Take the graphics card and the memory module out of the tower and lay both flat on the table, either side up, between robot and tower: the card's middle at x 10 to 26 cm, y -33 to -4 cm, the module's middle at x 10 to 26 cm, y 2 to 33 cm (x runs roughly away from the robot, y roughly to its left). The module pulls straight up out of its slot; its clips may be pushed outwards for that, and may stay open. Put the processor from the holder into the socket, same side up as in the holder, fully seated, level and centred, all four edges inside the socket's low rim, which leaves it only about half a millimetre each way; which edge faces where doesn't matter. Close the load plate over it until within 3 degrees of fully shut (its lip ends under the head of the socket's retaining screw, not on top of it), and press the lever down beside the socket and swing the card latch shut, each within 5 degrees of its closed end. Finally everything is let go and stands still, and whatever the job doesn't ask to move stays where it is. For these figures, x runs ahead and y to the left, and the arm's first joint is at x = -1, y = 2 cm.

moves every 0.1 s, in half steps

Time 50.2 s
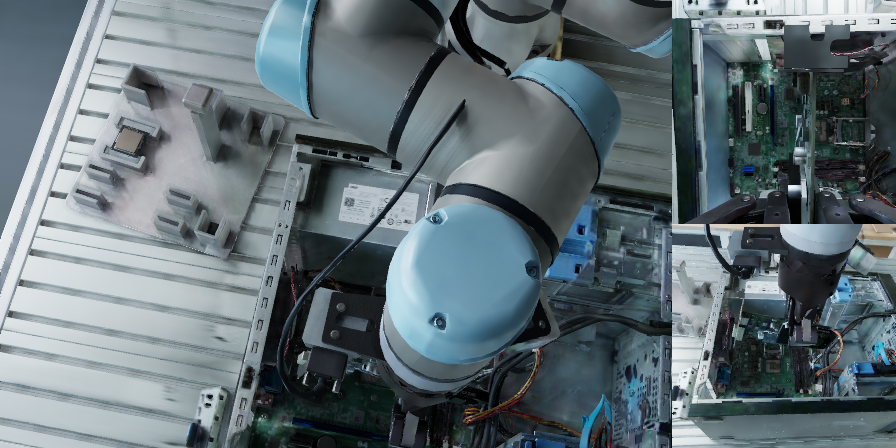C568 R519672282501600500520500598018

R517414519
R510454510
R507476504
R504488501
hold
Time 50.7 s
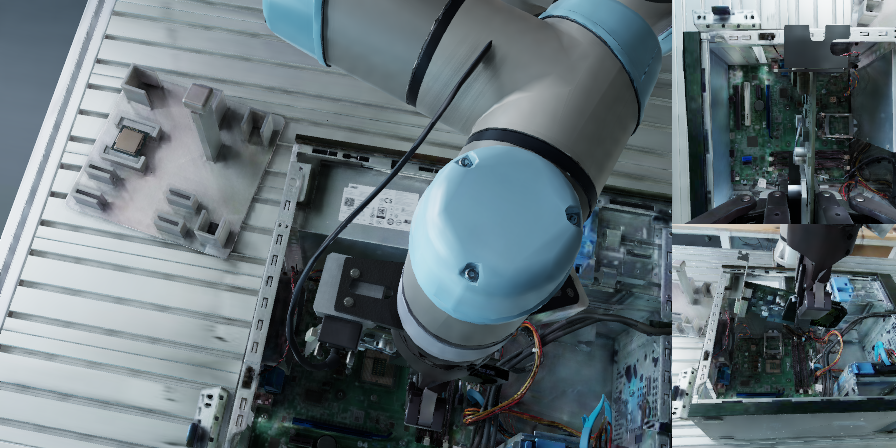C568 R521663284500600500520500598018

R500504498
R498508499
R498508499
R498508499
R498508500
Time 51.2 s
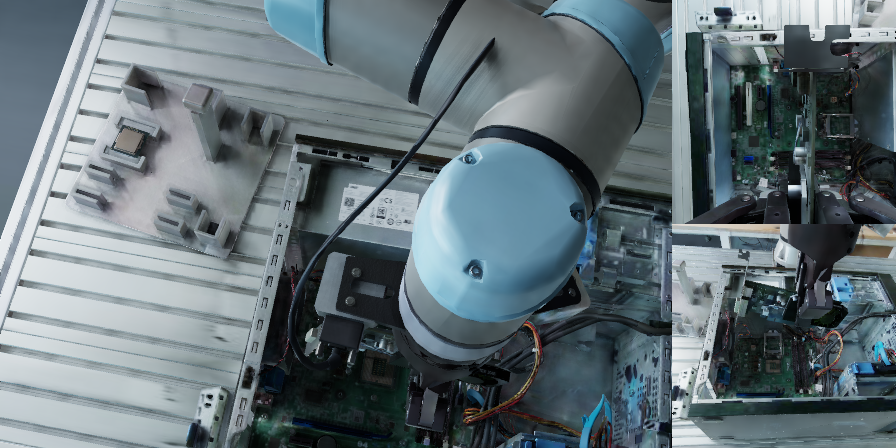C568 R521663283500600500520500598018

R500508500
R500504502
hold
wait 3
R493494516
R476484557502500501490
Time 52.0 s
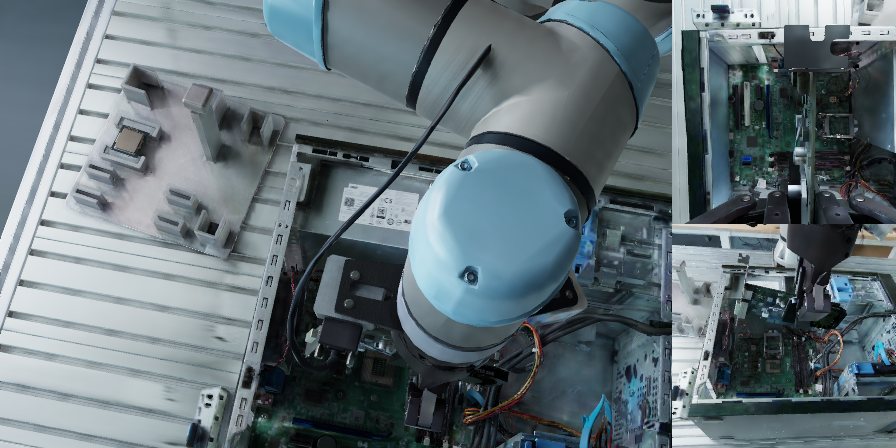C568 R521664284500600500520500598018

R456472621507498504490
R440462694512498507490
R440460762518498508490
R455470722516498507490
R471480755519498504490
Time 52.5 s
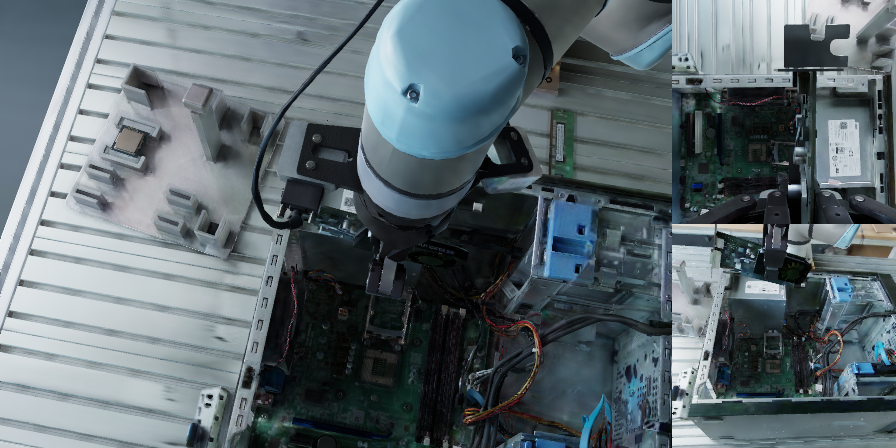C568 R513659312497600507519494598018

R494494774521498503490
R502498721517500502490
R524512737520500499490
R543526732522498497490
R557536729521498495490
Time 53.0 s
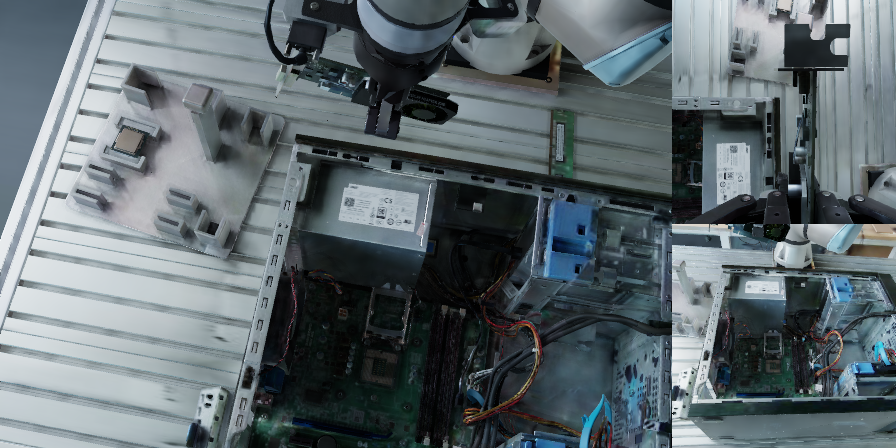C568 R514659348497598517519484597018

R563542703519498494490
R556538655515498494490
R539528600509500496490
R526518558506500499490
R513510530
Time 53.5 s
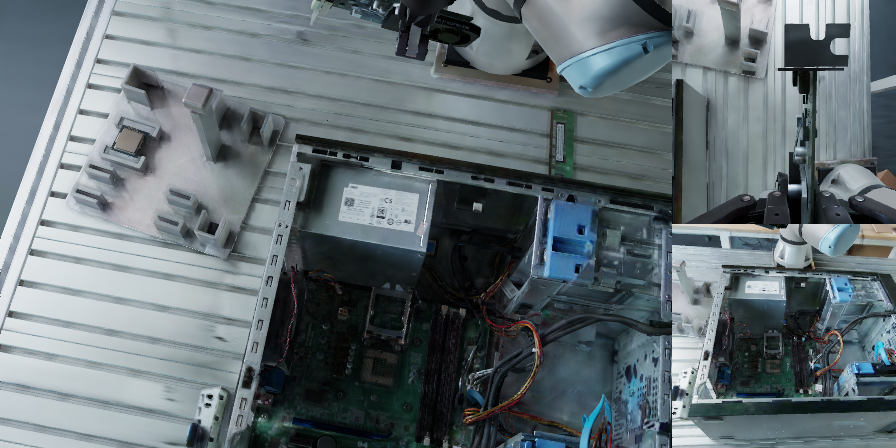C568 R521664370499597524517476596018

R507504513
R503502505
hold
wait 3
R495510497
R486540493502500500490
